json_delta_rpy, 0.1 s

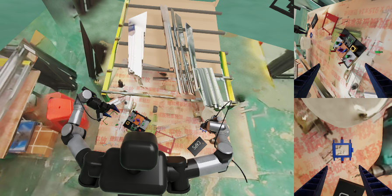R 340 -573 76, 24 -12 -96, -44 -90 0, 70. L 383 216 226, -26 -69 -68, -21 73 -66, 103. Camera 10 -49 1379, 42 1 -91, 5 -100 1

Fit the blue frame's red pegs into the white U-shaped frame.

{"right": {"position": {"x": 1.9, "y": 1.8, "z": -15.1}, "grip": 0.69}, "left": {"grip": 1.00}}
